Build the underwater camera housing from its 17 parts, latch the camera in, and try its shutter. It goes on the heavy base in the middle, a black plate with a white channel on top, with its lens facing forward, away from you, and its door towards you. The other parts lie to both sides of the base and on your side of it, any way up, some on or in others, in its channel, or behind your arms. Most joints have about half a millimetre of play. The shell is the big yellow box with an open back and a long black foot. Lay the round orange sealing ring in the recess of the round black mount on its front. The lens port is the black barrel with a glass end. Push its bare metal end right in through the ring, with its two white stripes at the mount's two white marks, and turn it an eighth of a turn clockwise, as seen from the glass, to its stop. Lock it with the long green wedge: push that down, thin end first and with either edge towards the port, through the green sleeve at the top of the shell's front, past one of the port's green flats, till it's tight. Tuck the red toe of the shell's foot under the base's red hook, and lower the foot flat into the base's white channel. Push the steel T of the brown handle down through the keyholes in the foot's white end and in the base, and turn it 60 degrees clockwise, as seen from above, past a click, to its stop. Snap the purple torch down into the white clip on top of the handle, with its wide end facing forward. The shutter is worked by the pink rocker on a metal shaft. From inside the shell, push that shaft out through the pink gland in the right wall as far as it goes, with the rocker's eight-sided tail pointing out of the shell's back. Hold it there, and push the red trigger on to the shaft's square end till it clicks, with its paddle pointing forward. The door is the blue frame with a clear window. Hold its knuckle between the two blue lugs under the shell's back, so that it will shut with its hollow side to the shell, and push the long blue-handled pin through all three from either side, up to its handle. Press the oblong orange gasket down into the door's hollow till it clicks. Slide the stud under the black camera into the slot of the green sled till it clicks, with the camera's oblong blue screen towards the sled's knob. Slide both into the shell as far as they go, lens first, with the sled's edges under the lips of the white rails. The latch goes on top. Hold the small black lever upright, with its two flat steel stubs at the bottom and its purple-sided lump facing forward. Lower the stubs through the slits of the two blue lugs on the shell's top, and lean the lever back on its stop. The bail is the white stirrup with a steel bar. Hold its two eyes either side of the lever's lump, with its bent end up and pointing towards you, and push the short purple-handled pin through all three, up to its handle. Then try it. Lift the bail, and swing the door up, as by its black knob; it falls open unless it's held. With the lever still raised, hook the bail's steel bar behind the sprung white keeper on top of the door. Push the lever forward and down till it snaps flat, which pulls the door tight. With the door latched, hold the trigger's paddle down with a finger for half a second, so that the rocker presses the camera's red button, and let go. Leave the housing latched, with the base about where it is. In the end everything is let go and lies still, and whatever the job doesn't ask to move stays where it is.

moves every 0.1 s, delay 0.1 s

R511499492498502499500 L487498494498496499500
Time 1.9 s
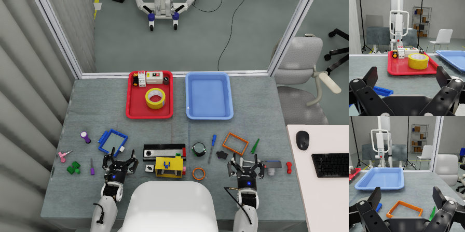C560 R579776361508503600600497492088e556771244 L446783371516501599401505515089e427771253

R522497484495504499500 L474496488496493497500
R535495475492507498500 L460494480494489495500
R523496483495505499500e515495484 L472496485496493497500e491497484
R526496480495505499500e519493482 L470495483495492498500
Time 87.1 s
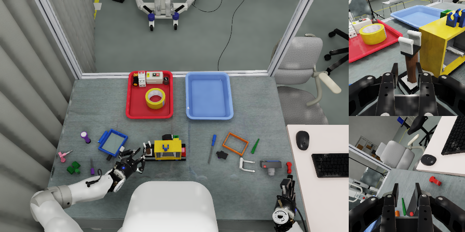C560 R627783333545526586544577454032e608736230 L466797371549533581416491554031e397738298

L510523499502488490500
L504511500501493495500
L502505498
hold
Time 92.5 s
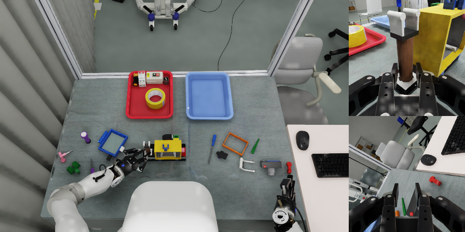C560 R627783333545526586544577454032e608736230 L470805374569525568431498572031e405744300

L448492485497478485500
L441494482496474484500
L443494481495475485500
L443492480496476485500
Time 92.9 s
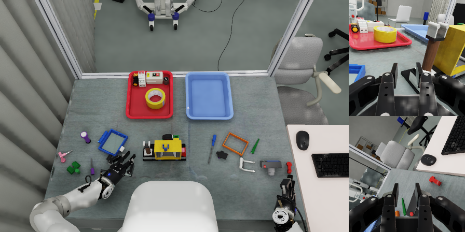C560 R627783333545526586544577454032e608736230 L450801369550516585414517547031e394743289

L443491480496476486500
L444492479496476486500
L444490480497477486500
L445490478497478486500
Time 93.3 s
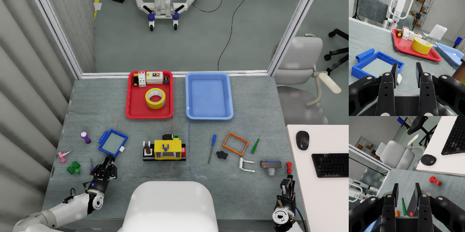C560 R627783333545526586544577454032e608736230 L426796362519513597409539513031e385740277

L445489478497479487500
L446489477497479487500
L446488476498479486500e485483474
L447488475498481486500e486481475
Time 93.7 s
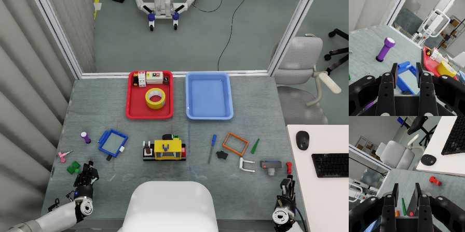C560 R627783333545526586544577454032e608736230 L403791354490516598420558483031e378733268

L447489473498481487500
L448488473499482488500
L449487473500483487500
L459489478500486490500
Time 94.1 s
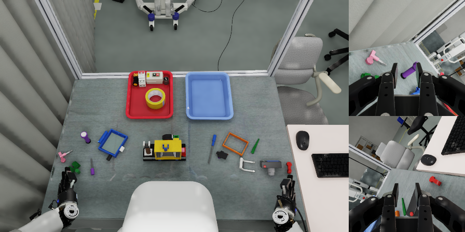C560 R627783333545526586544577454032e608736230 L380786344467522592443573462031e372724260

L470492484500490494500
L486496492500496497500
L496498497
hold
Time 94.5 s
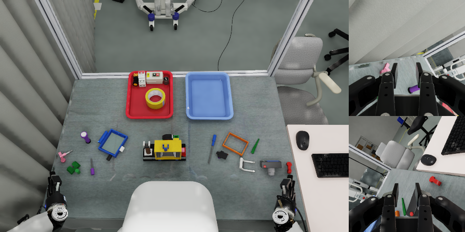C560 R627783333545526586544577454032e608735230 L370783339459525587454577456031e370717258

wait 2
Re509490507
Re516480515
R500498502e519476521
Re518475524
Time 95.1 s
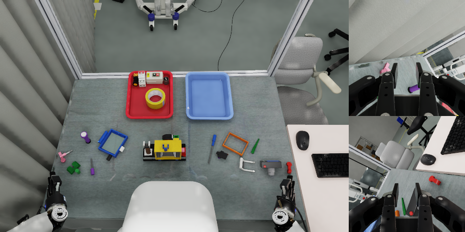C560 R627784333544526586543578454032e611732233 L370783339459525588454577456031e370717258

R502499500
R504499498
R504501496
R503501496
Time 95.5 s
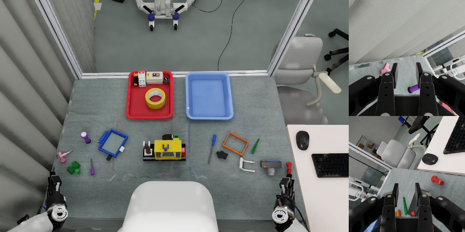C560 R627783334544526586544577454032e614728237 L370783339459525588454577456031e370717258

R502500499
hold
hold
hold
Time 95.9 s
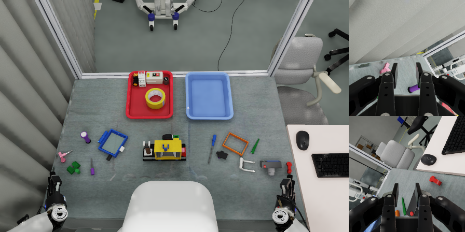C560 R627783333544526586544577454032e615726238 L370783339459525588454577456031e370717258

hold
hold
hold
R497503509502502508500
R495506518504503517500
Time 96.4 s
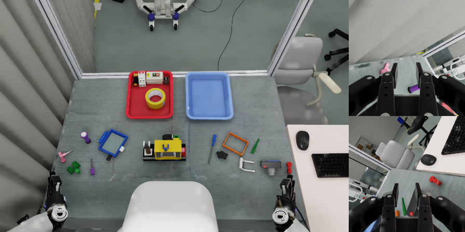C560 R627784333544527585542578454032e615727239 L370783339459525588454577456031e370717258

R491507528509506525500
R489509533511510529500
R486510534511512530500
R486508533511513530500
